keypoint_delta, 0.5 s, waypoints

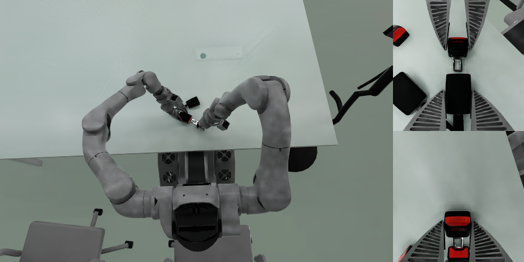R 16 1253 421, -23 97 12, -46 0 -89, 49. L -90 1258 474, 45 86 -23, -45 0 -89, 48. Camera 1284, -1 96 29, 100 1 0

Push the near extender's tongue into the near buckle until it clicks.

R481501509480500460520500538 L500500500519500539480500461
